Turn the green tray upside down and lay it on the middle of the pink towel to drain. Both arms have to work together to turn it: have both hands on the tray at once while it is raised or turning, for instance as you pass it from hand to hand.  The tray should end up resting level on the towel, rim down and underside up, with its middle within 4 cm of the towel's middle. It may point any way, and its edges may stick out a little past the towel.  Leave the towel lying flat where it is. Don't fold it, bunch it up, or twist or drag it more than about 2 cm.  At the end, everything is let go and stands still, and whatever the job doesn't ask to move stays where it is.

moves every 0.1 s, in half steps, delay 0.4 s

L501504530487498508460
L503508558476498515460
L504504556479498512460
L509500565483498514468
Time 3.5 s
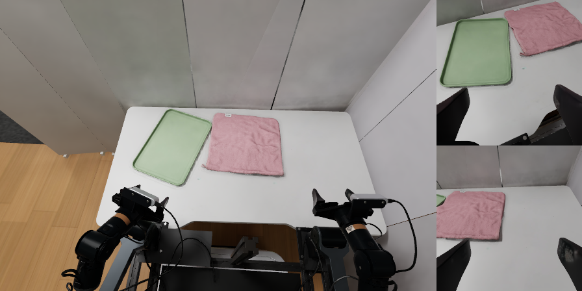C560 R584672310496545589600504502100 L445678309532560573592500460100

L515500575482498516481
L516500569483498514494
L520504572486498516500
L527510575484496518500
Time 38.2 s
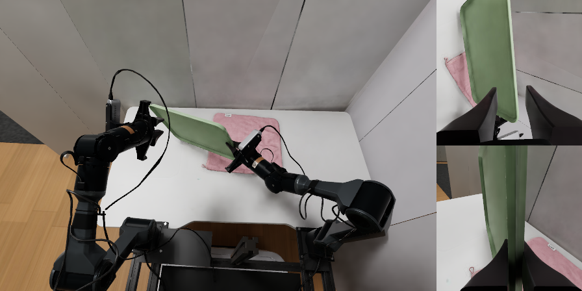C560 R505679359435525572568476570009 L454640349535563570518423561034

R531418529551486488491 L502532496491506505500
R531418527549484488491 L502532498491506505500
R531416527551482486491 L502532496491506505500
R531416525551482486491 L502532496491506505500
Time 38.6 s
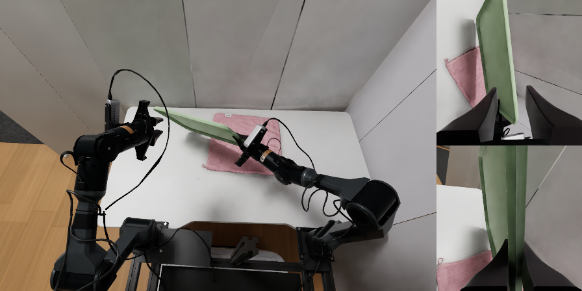C560 R511677364433522571558455568009 L453640349534563570517423561034

R531420523549482486491 L502532496491504505500
R531424521547482485491 L502532496491504505500
R532428518544480483491 L502532496489504505500
R532434516544480481491 L502532498491504505500
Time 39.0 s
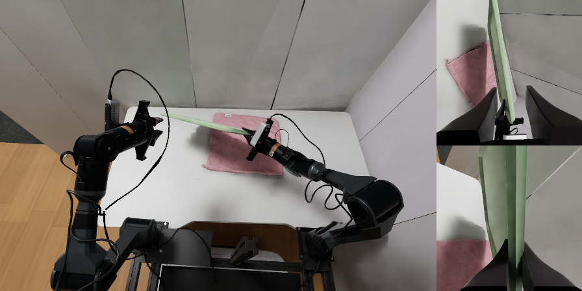C560 R519676370431522569540432561009 L453640349534563570518423561034

R534440514542480479491 L502532498491504505500
R536448514538478478491 L500532498491504505500
R538452514535478476491 L500532498491504507500
R540458512533480474491 L500532498491504507500
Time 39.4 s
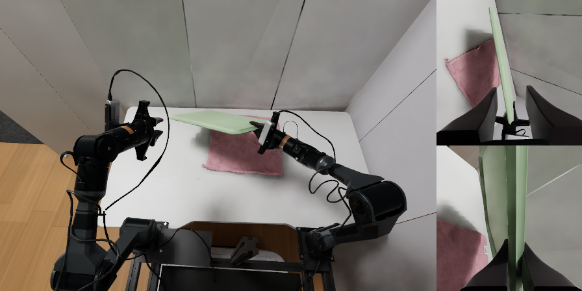C560 R526674374428521566522416550009 L453640349535563570517423561034

R541462509531480474491 L500532498491504505500
R547468509529480471491 L500530498491504505500
R551472510529480469491 L500530498491504505500
R531496505520486482491 L500530498491506505500
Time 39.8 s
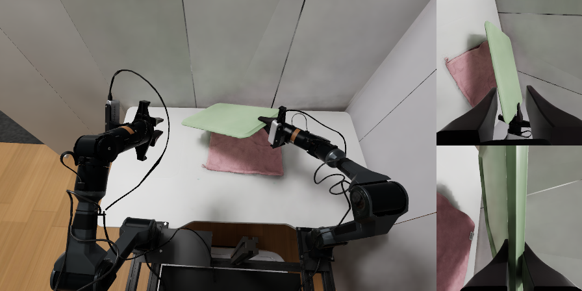C560 R534673378426524563500407536009 L453640349535563570517423561034

R512518499513492494491 L500530498491504505500
R498530496509494505491 L502530498491506505500
R492534497507496509491 L502530498491506505500
R505534489498498500514 L500532498491504505500
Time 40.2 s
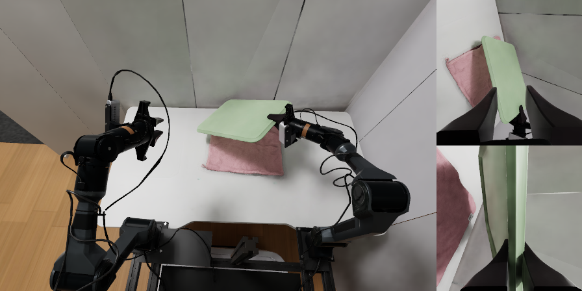C560 R544674380426532559478405524009 L453641349534563570517423561034

R520534482493500491510 L502532498491506505500
R524528481489502489507 L502530498491506505500
R528546477489502489500 L502532498491506505500
R533556474491504489500 L502532498491504505500
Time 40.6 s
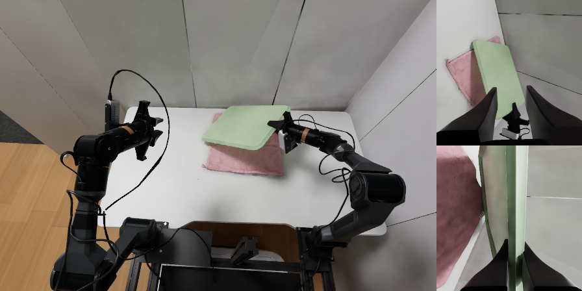C560 R545684379425535557472406521010 L453641349534563570517423561034

R535566474491502489505 L502532498491504505500
R535574474491502489505 L502532498491504505500
R532576476491502489509 L502532498491504505500
R528576479491502489507 L500532498491504505500
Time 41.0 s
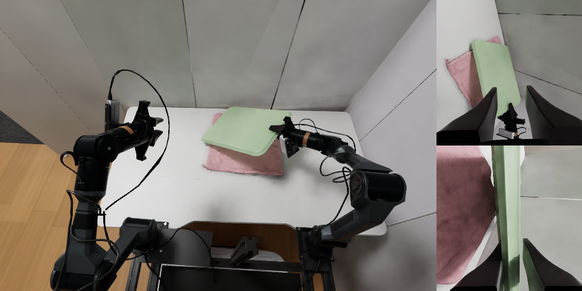C560 R548691376427542554467409526019 L453640349534563570518423561034

R524576483491502489510 L500532498491504505500
R523576487491504489507 L500532498491504505500
R519578490493504489511 L500532498491504505500
R517578490493504489508 L500532498491504505500
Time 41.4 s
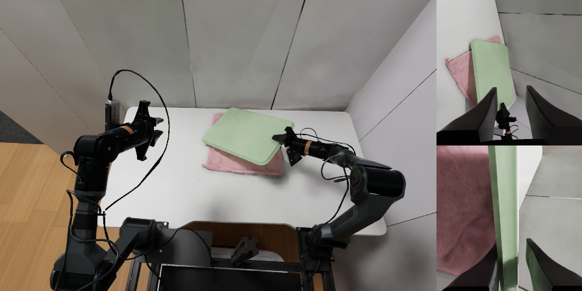C560 R553703372430550552461413530028 L453640349535563570517423561034

R513578492491504489512 L500532498491504505500
R512578497491504489509 L500532498491504505500
R517552490493504493505 L500526498493504505500
R522524483 L500518498494504505500
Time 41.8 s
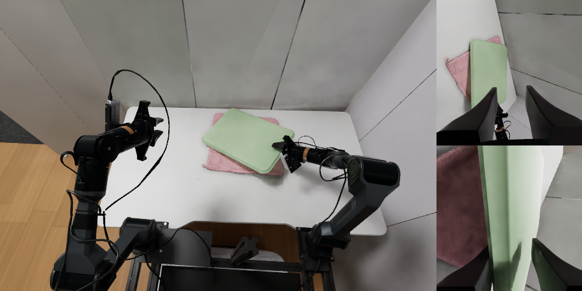C560 R556717369434557549454418534041 L453640349535563570517423561034

R528504477 L500510500496502502500
R535498472 L500508500
R538492465 L500508500
R540486459 L500508500
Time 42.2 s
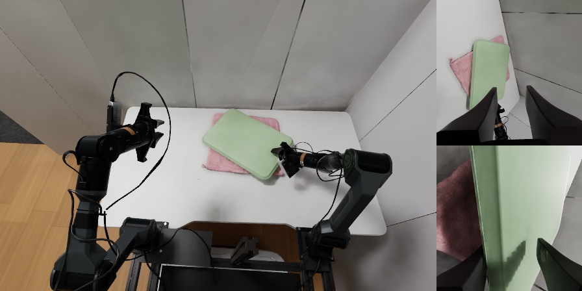C560 R559728368438563546450423538051 L453643348535565568519424562034

R533466472510500501500 L500508500
R522454485514502498500 L500508500
R513452494514502496500 L500506500
R507466495510502499500
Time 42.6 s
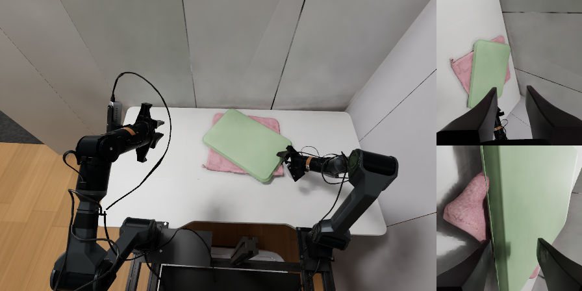C560 R566729364440564547450423540052 L453643348535565568520424562034

R505472493508502499500
R505476491506502499500
R503476494506502497500
R503478494506502497500
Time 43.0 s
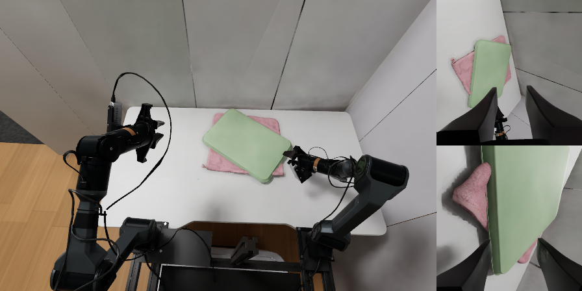C560 R570723363441561553450421535052 L453644348535565567520425563034

R503480492
R505482491504502500500
R505482491504502500500
R503486492
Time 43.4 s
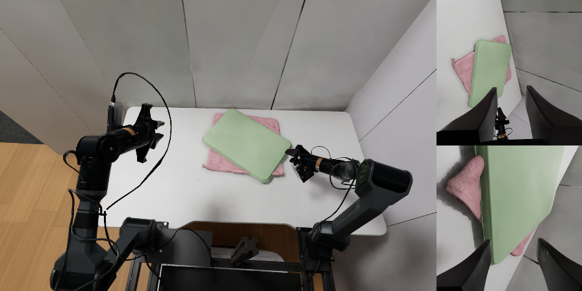C560 R571719363443560556449420532052 L453644348535566567520425563034

R499490492
R497494492
R497496492
R497496492
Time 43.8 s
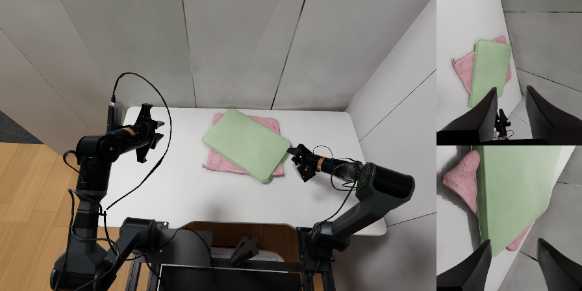C560 R573716363444559558448420530052 L453644348535566567520425563034

R497496492
R497496492
R497496492
R497496492
R497498494
R498500496
hold
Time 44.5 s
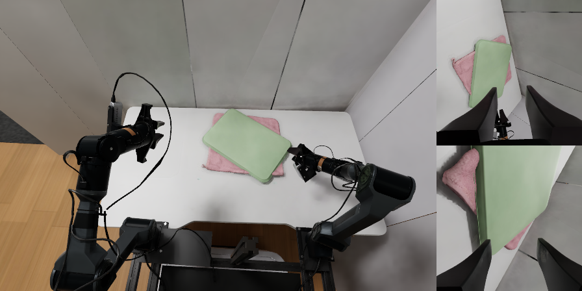C560 R573716363444559559448420530052 L453644348535566567520425563034

hold
hold
hold
hold
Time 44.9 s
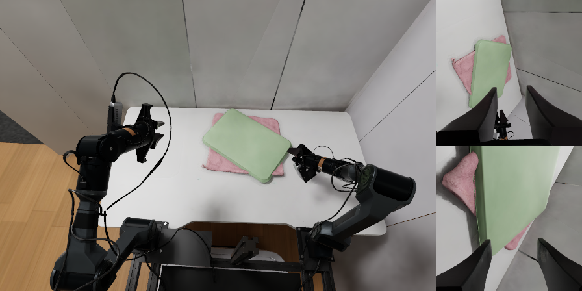C560 R573715363444558559448420530052 L453644348535566567520425563034

hold
hold
hold
hold
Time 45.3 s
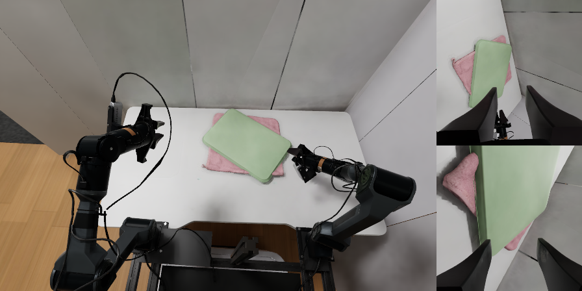C560 R572715362444558558448420530052 L453644348535566567520425563034

hold
hold
hold
hold
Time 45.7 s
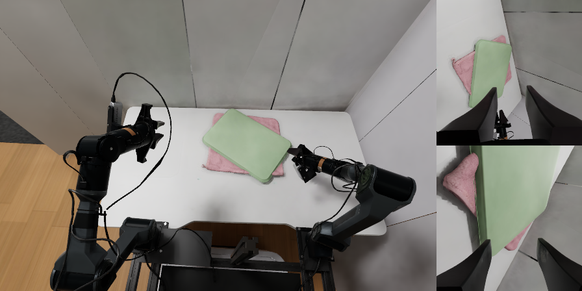C560 R572715362444558558448420530052 L453644348535566567520425563034

done
